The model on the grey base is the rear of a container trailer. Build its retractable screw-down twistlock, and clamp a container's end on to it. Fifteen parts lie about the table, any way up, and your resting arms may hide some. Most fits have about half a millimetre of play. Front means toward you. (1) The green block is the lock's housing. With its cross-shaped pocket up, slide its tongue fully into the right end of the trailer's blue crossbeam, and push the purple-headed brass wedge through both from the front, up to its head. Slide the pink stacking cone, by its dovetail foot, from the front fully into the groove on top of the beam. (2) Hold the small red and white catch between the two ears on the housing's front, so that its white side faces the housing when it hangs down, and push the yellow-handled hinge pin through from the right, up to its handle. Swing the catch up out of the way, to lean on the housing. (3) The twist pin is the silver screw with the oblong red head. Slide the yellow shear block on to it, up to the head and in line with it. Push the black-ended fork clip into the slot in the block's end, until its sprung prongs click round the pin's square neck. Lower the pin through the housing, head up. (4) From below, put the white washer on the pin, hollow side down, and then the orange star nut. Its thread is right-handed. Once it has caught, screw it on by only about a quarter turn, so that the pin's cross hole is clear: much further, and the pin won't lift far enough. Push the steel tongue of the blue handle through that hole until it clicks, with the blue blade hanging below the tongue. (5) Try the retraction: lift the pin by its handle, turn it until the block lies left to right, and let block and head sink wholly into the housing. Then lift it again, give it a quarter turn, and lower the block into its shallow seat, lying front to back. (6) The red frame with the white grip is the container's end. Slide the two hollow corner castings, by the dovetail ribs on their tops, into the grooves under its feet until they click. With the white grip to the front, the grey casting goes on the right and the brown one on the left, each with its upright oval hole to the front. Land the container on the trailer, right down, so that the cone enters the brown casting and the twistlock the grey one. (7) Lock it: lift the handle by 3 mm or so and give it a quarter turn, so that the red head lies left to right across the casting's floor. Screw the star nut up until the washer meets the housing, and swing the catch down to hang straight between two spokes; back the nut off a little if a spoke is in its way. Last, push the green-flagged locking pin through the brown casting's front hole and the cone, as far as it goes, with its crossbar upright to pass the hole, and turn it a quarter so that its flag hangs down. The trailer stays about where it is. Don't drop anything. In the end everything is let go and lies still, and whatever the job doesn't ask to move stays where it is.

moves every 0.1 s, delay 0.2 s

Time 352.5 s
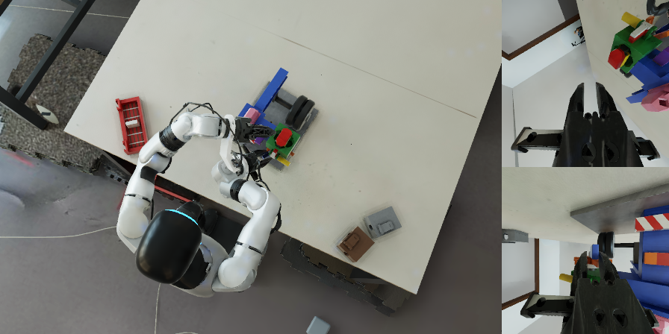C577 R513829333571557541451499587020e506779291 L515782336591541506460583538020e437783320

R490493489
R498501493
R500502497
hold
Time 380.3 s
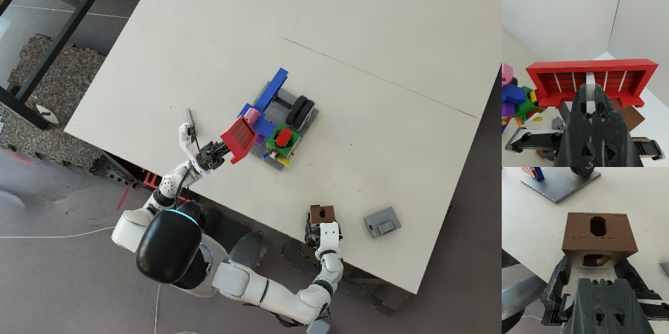C577 R552844289491551586599500510068e534789229 L493770329580458542485417447012e432824291

R453475533511482486490 L498500502494500494490
R447479535513479480490 L498501502497499497490
R444481532518479475490 L499502501
R445479529521480472490 L499502501
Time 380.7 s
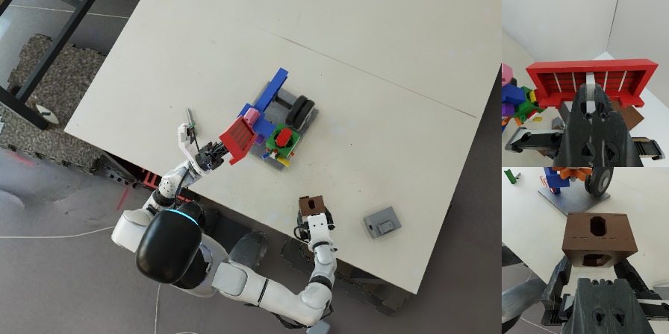C577 R540835298485544588595483525068e535783229 L493770329579457543482416448012e432824291

R448477524524483470490 L499501501
R453473522526486469490 L499501502
R460471518528490469490 L499501502
R465468517529493469490
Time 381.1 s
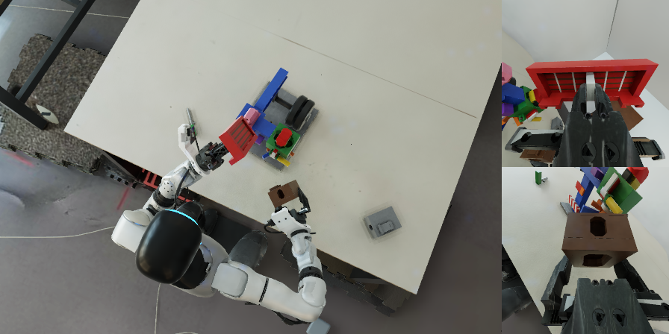C577 R525829306479530593579449534068e535785231 L493770329579457543482416448012e432824290

R471465515530497470490
R475462514531500470490
R479459512532503471490
R480458511532505471490
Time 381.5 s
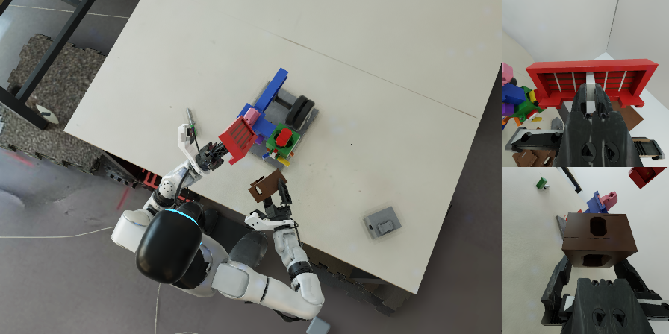C577 R514820312480508598552416517068e535790232 L492770329579457543482416448012e432824290

R482456509532508471490
R482456506532509471490
R482454504531512472490
R482453503531514472490
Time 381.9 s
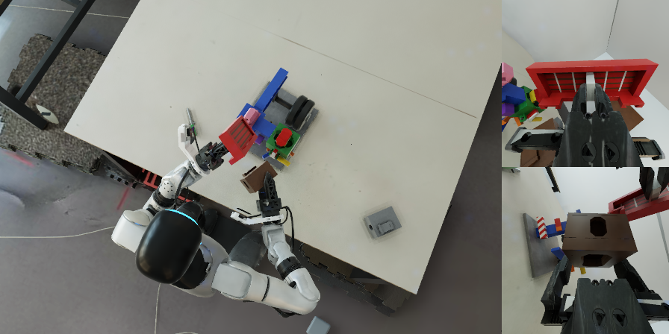C577 R508808316484480597519403483068e533797235 L492770329579457543482416449012e432824290

R480459507524512480490
R478466512517508486490
R485480508509504493490
R492489502505501497490
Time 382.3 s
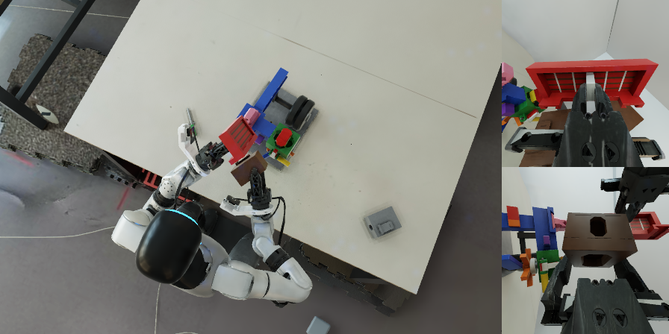C577 R502794320488456589486412454068e530806241 L492770329579457543482416449012e432824290

R496495498
R495494498503499500490
R495494498503499501490
R495493498503499501490
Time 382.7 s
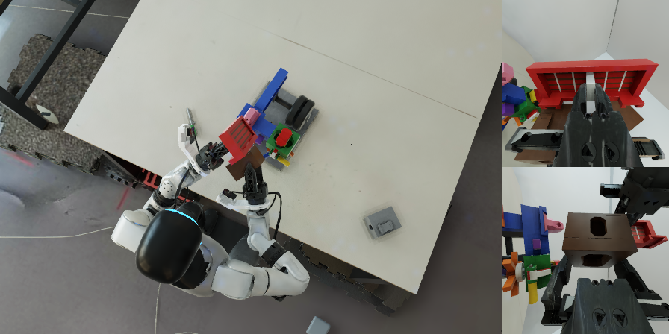C577 R501792321488453588480415452068e529808245 L492770329579457543482416449012e432824290

R496494498
R497496499
R498498500
R499499500
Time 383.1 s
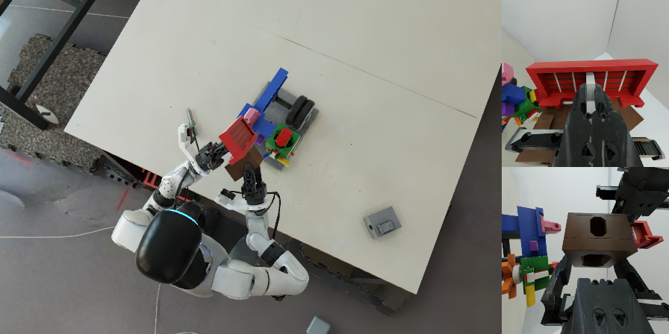C577 R500791321488451586481416450068e528808245 L492770329579457543482416449012e432824290

hold
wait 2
R499497502501499500490
R498494504502498500490
R499495504
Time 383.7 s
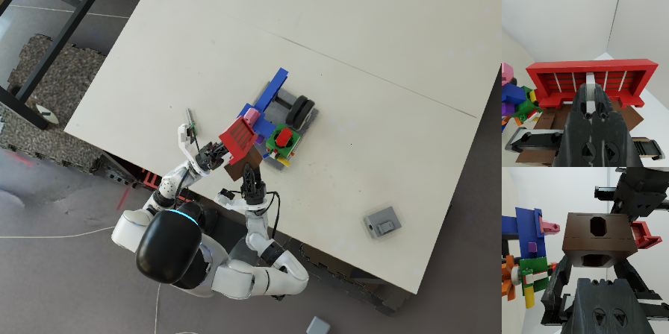C577 R499790321488451586481416449068e528808246 L492770329579457543482416449012e432824290

R501499503
R502501502
R502500501
R502500501
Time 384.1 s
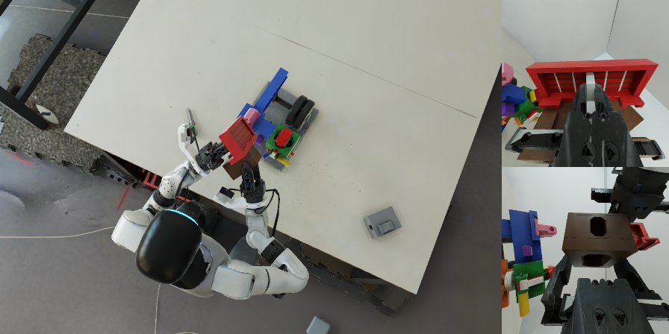C577 R498789322486449585482417447068e528808247 L492770329579457543482416449012e432824290

hold
hold
hold
hold
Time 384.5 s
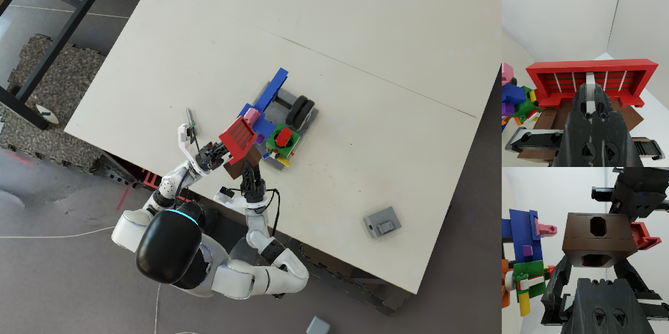C577 R499789322486449585482417448068e528808247 L492770329579457543482416449012e432824290

hold
R501500501
R502499501
R503499502
R503499502
R503498502
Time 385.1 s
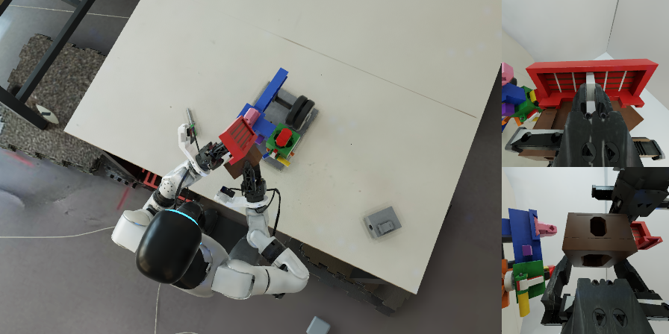C577 R499789322486449585482417448068e529808247 L492770329579457543482416449012e432824290

R504498502
R505498502
R507496503
R509495504
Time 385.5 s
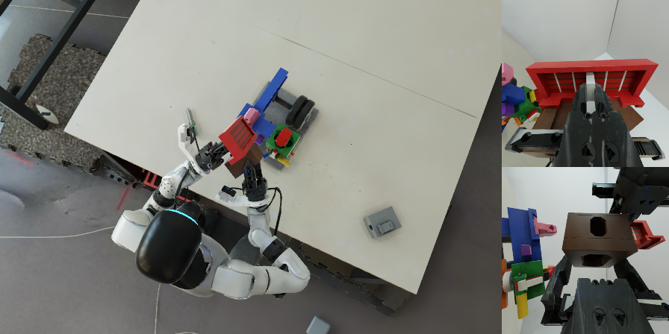C577 R500788323485450585483416448068e529807247 L492770329579457543482416449012e432824290

R510493505
R500500500500500500490 L500500500
R500500500
hold
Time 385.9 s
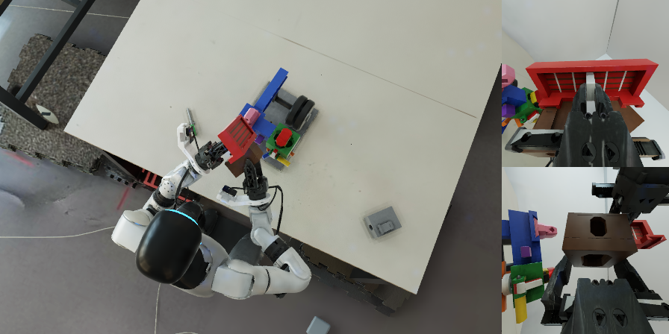C577 R500788324483451585484416448068e530806247 L492770330578456545482416448012e432824290

hold
hold
hold
R499501499
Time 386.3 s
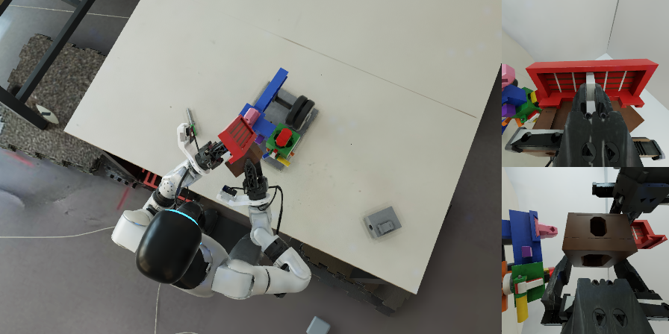C577 R500788324483451585484416448068e530806247 L492770330578456544482416449012e432824290

R497503497
R493504496501501499490
R493504496
R495503498
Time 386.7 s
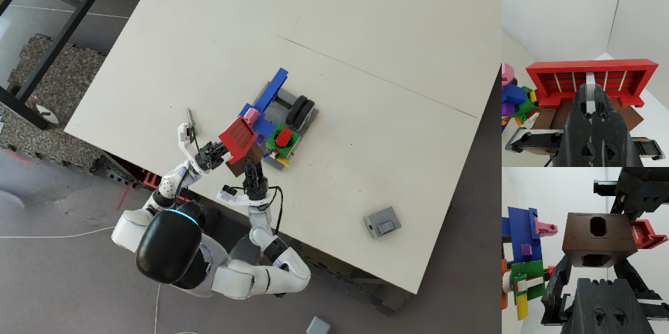C577 R500789323485450585483416448068e529807247 L492770329579457543482416449012e432824290

R496503498
R497503499
R497503499
R498502499
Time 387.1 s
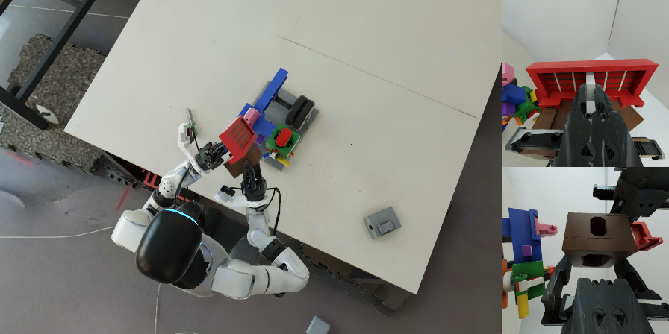C577 R499789323486450585481417448068e529808247 L492770329579457543482416449012e432824290

R498502499
R498501500
hold
hold
